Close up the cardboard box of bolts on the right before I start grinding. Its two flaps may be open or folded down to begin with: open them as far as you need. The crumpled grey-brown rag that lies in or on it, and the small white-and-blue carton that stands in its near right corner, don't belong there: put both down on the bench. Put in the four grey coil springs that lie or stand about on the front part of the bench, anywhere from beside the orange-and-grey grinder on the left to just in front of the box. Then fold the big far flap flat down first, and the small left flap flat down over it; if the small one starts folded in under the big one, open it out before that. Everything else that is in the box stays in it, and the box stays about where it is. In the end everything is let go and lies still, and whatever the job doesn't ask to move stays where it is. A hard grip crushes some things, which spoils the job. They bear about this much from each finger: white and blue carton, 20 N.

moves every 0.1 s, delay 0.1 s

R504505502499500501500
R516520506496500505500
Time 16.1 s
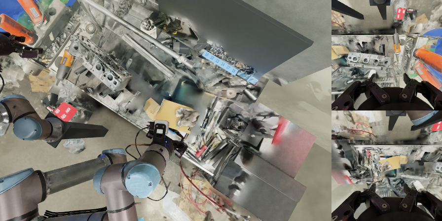C583 R507691248528587541416502554088 L363692338528587542416501554088

R531543514491501510500
R546571523486501515500
R554599534480501518500
R544585529483500515500
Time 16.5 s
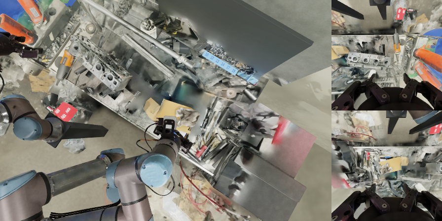C583 R514700250522591535416499555088 L363692338528587542416501554088

R541602536480500515500
R534614539478499514500
R525593532482499510500
R519600533481498509500
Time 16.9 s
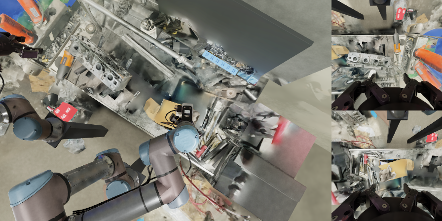C583 R524724259509598519417497555088 L363692338528587542416501554088

R512595530482498508500
R507581525485498506500
R504559518489499504500
R502536511493499502500
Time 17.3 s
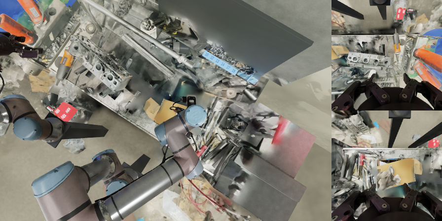C583 R528747266501600505416499554088 L363692338528587542416501554088

R501519506496500501500
R500509503
R500504502
hold
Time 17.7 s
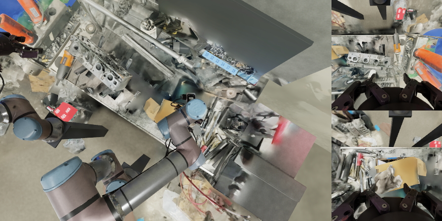C583 R528753268500600500416500554088 L363692338528587542416501554088

hold
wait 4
R502518498
R503551494
R502569492
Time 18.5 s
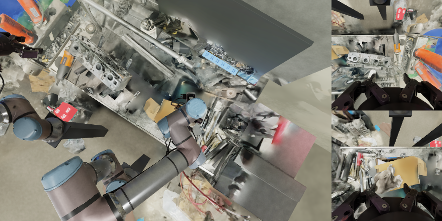C583 R528755268500600500416500554088 L363692338528587542416501554088

R501562492
R500544493
R499526495
R499514497
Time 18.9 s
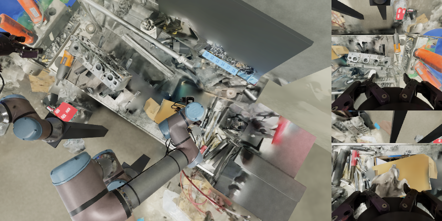C583 R529768267500600500416500554088 L363692338528587542416501554088

R499507498
R499504499
R499502499
hold
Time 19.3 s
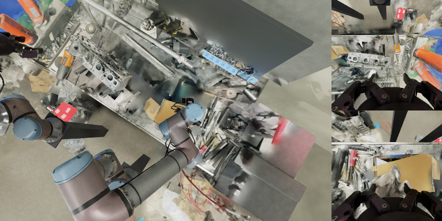C583 R529771266500600500416500554088 L363692338528587542416501554088

hold
hold
hold
hold
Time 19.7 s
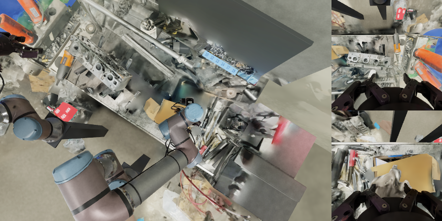C583 R529771266500600500416500554088 L363692338528587542416501554088

hold
R500499500500500500460
R500499500500500500460
R500499500500500500460
hold
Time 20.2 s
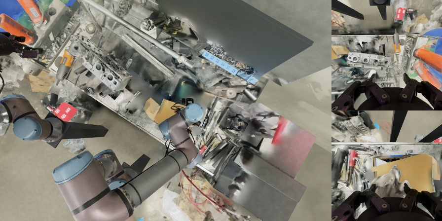C583 R529771266500600500416500554084 L363692338528587542416501554088

R500499499500500500460
R499498499500500500460
R499498499500500500460
R499498500500500500460
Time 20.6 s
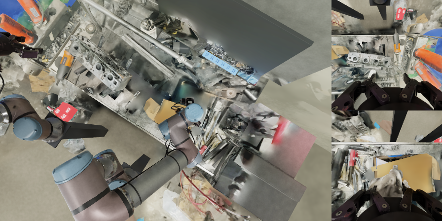C583 R529771266500600500416500554072 L363692338528587542416501554088

hold
hold
hold
hold
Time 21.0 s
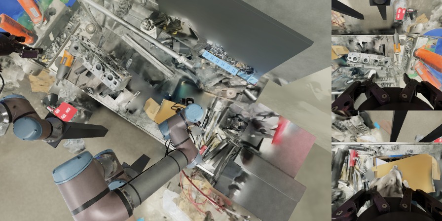C583 R529771266501600500416500554071 L363692338528587542416501554088

R499476500
R499453500
R496432501
R494417502500500500460
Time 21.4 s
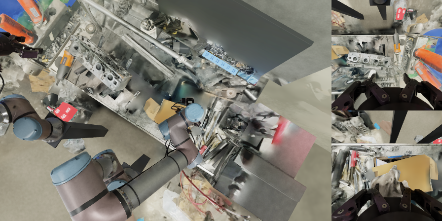C583 R529767266500600500416500554064 L363692338528587542416501554088

R478417506500500500460
R461422510500500500460
R446429513500500500460
R453448511500500500460
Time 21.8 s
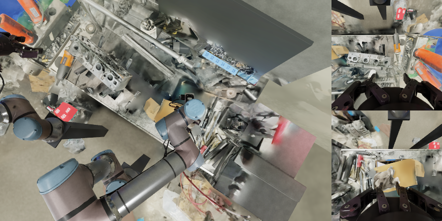C583 R524748267500600500416500554036 L363692338528587542416501554088

R447452512500500499472
R443453513500500499481
R436450515501500499488
R449459512501500499493
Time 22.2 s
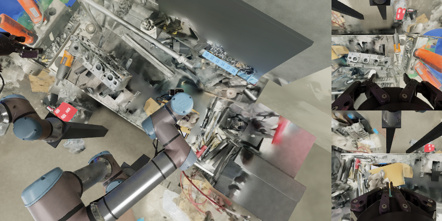C583 R511737270500600500416500554004 L363692338528587542416501554088

R463470508
R478481505
R489489503
R494493502
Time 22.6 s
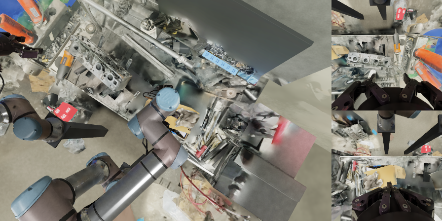C583 R502729272500600500416500554000 L363692338528587542416501554088

R497495501
R499496501
R500497500
hold
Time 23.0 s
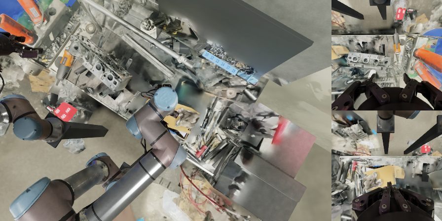C583 R500728273500600500416500554000 L363692338528587542416501554088

hold
hold
hold
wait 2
R500501500499500500540
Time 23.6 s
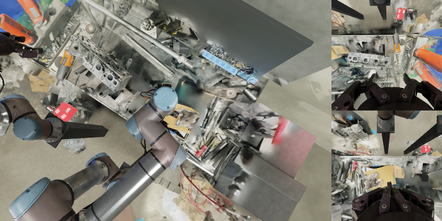C583 R500727272500600501416500554000 L363692338528587542416501554088

R500501500499500500540
R500501500499500500540
R500501500500500500540
R499500500500500500540
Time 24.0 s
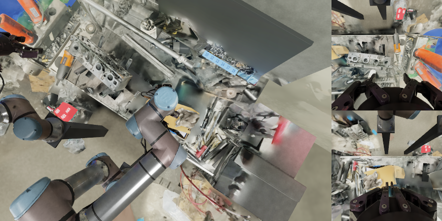C583 R501728272500600500416500554017 L363692338528587542416501554088

R499500500500500500540
R499500500500500500540
R499500500500500500540
R500500500500500500540
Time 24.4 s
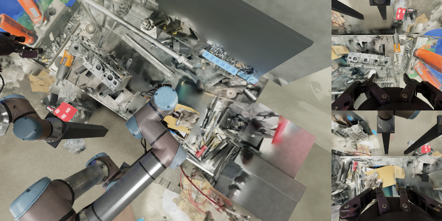C583 R501728272500600500416500554051 L363692338528587542416501554088

R500500500500500500531
R500500500500500500516
R500500500500500500508
R500500500500500500505
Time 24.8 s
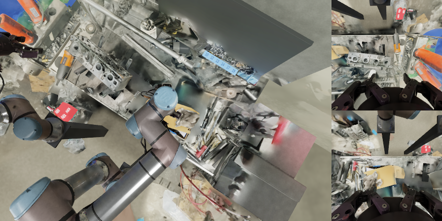C583 R500728272500600500416500554084 L363692338528587542416501554088

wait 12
R501501500
R502502500500503500500
R504504501500507501500
R507508501500512501500
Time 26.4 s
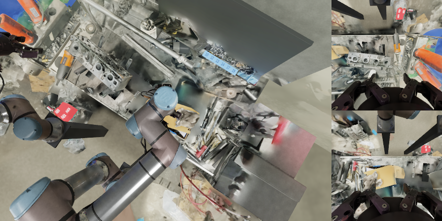C583 R501728273501600500416501555087 L363692338528587542416501554088

R510511502499518501500
R512515503499523500500
R514518503498528500500
R517521503498532500500
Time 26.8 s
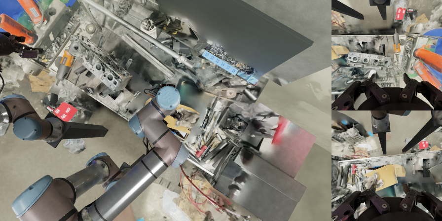C583 R502730273500600499424500565087 L363692338528587542416501554088

R519523503498536500500
R520526503497540500500
R521528503497542500500
R522530502497545500500
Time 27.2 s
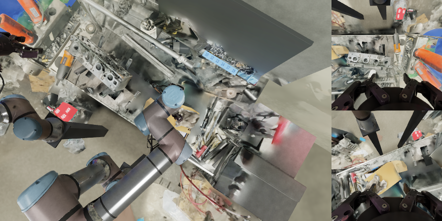C583 R507735274500600498446502584087 L363692338528587542416501554088

R522531502497546499500
R523532501496548499500
R522533501496549499500
R522533500496549499500
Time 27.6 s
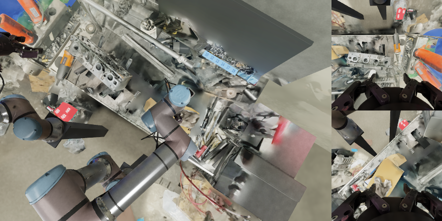C583 R512742274499600495481504598087 L363692338528587542416501554088

R521533500496548499500
R521533499496547498500
R520532499496546498500
R518531499496544498500
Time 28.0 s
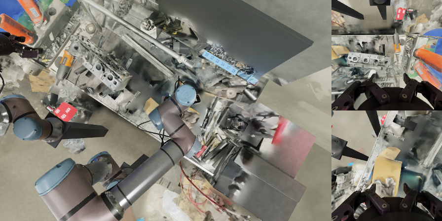C583 R517750275497600493522508597087 L363692338528587542416501554088

R517530498497541498500
R515528498497538498500
R514525498497535498500
R512522498497531498500
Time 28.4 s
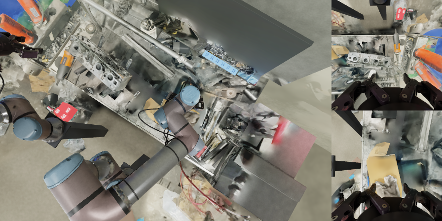C583 R521757274496600491554509584087 L363692338528587542416501554088

R510519498497526499500
R508516498498521499500
R506512498498515499500
R504508499499509499500
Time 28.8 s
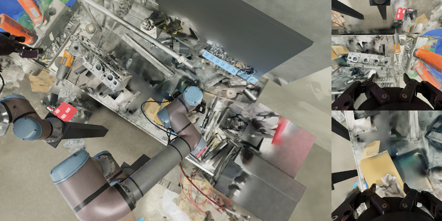C583 R523762274496599490572510569087 L363692338528587542416501554088

R502505499499505500500
R501503499
R501502499
hold
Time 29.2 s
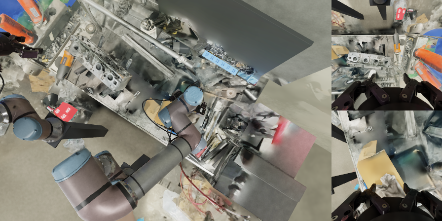C583 R523763274495599489575510565087 L363692338528587542416501554088

hold
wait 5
R500510500
R499530499
R498540498
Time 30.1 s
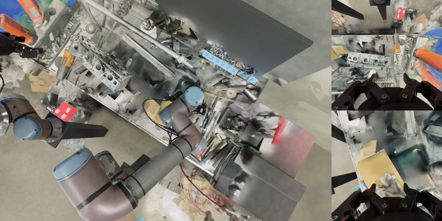C583 R524764274495599489576511564087 L363692338528587542416501554088

R497537497
R498527497
R498516498
R499509499
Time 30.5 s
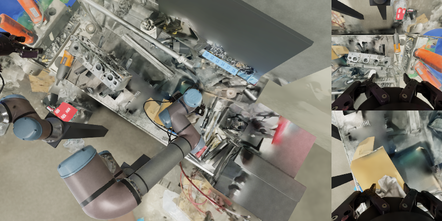C583 R524772273495599489576511564087 L363692338528587542416501554088

R499505499
R498504499
R498503499
R498503499
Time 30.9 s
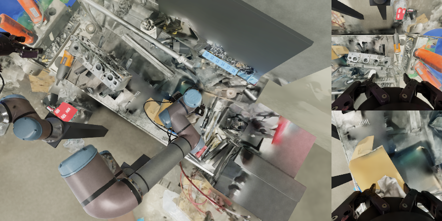C583 R524773273496599489576510564088 L363692338528587542416501554088

R498503499
R498503499
R498503499500500500460
R498503499500500500460
R498503499500500500460
R498502499
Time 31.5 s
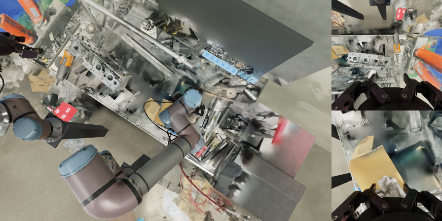C583 R524773273496599489576510564086 L363692338528587542416501554088

R497500498500500501460
R496499497500500501460
R493498495500500501460
R491499494500500501460
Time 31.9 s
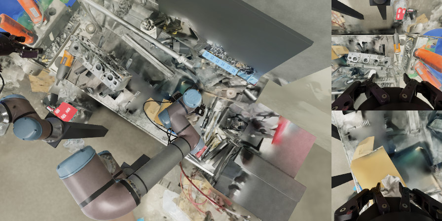C583 R524770273496599490576509565053 L363692338528587542416501554088

R490501494499500501460
R490500495499500502460
R491501495499500501464
R491502496499500501465
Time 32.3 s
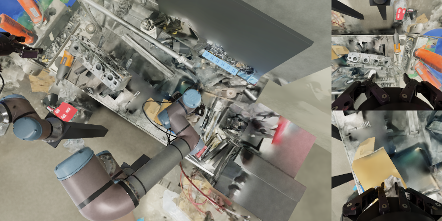C583 R523769273496599490576509565035 L363692338528587542416501554088

R493502497499500501466
R495502498
R496502498
R496502498
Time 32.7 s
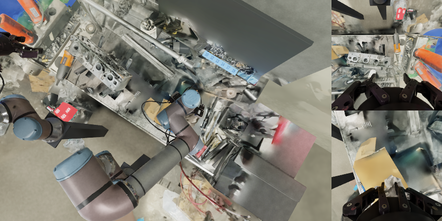C583 R522769273496599490576510565034 L363692338528587542416501554088

R496502498
R495481498
R495460498
R489442502502496500490
R485429506505492498490
R476427511509487497490
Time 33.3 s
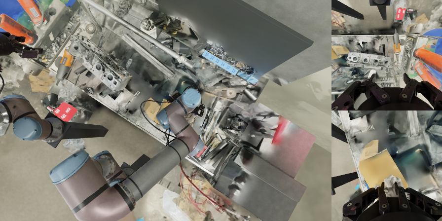C583 R521762272495599489575510565034 L363692338528587542416501554088

R470427515512482496490
R474445512510485497490
R481463509507489498490
R488479505504493499490
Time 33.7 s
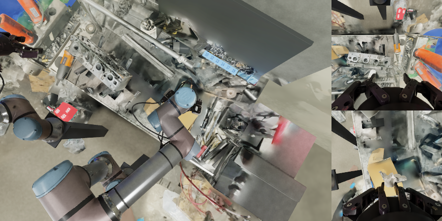C583 R515746275499600497567503574034 L363692338528587542416501554088

R494489503502497499490
R496494502
R498497501
R499498501
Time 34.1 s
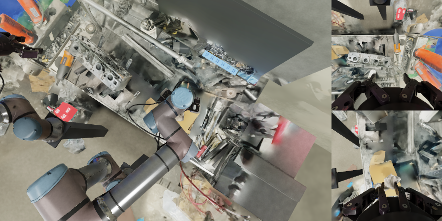C583 R513742276500600499564501577034 L363692338528587542416501554088

hold
hold
hold
hold
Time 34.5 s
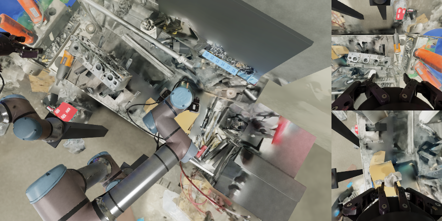C583 R513741276500600500564500577034 L363692338528587542416501554088

hold
hold
hold
hold
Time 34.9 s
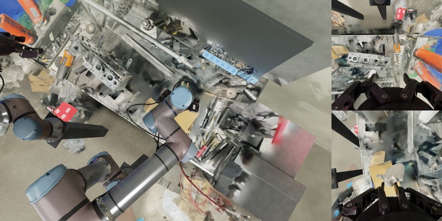C583 R513741276500600500564500577034 L363692338528587542416501554088

hold
hold
hold
hold
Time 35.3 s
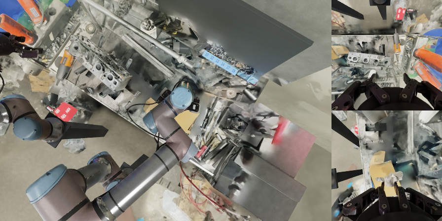C583 R513742276500600500564500577034 L363692338528587542416501554088

hold
hold
hold
hold
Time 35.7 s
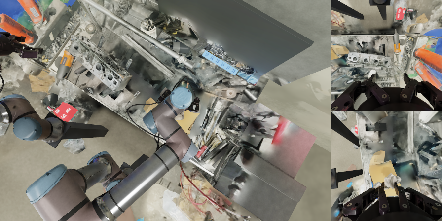C583 R513742276500600500564500577034 L363692338528587542416501554088

hold
hold
hold
hold
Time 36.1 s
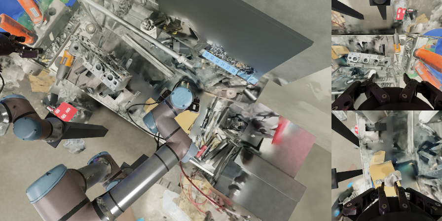C583 R513742276500600500564500577034 L363692338528587542416501554088

hold
hold
hold
hold
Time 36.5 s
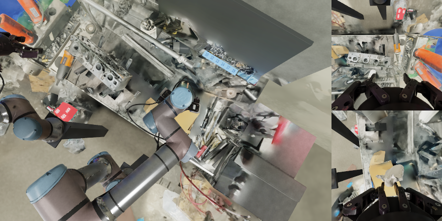C583 R513742276500600500564500577034 L363692338528587542416501554088

hold
hold
hold
hold
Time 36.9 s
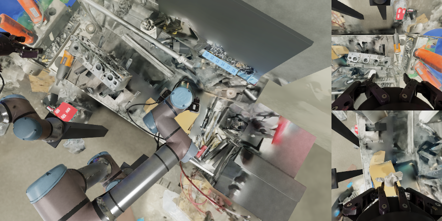C583 R513742276500600500564500577034 L363692338528587542416501554088

hold
hold
hold
hold
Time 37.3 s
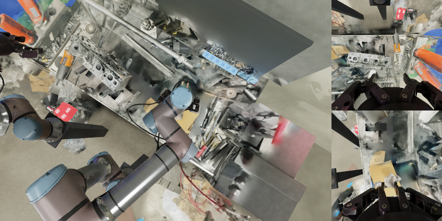C583 R513742276500600500564500577034 L363692338528587542416501554088

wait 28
R488487516504496498490
R477473532508492497490
R466460547512488495490
R459451557515485494490
R456447562516484493490
R465458548513487494490
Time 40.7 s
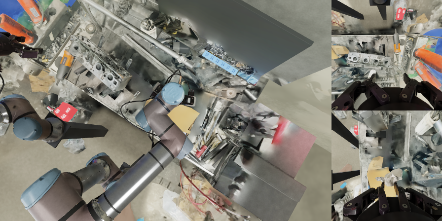C583 R506734286503600508557492582034 L363692338528587542416501554088

R464457549513487494490
R474469535509491496490
R482478525506494497490
R489487515504496499490
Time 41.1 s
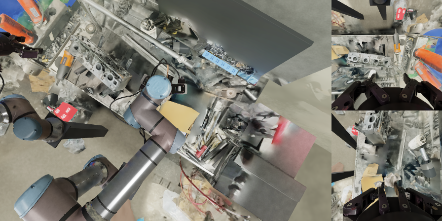C583 R498724297506598519548480586034 L363692338528587542416501554088

R495493508
R497496504
R499498502
hold
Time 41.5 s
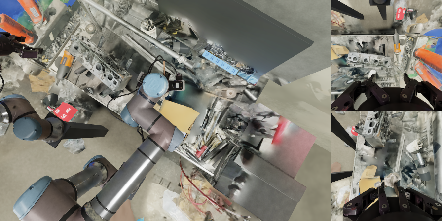C583 R496722300506597521546478586034 L363692338528587542416501554088

hold
hold
hold
hold
